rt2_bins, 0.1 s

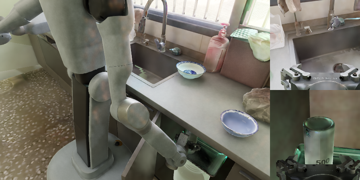R 357 -428 -271, 85 18 -49, 21 -98 0, 101. L 311 330 138, 79 -24 -56, -30 -95 -2, 102. Camera -354 -729 596, 54 60 -59, 75 -67 0

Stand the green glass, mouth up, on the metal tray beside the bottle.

0 124 127 130 128 128 128 1 128 128 128 128 128 128 0
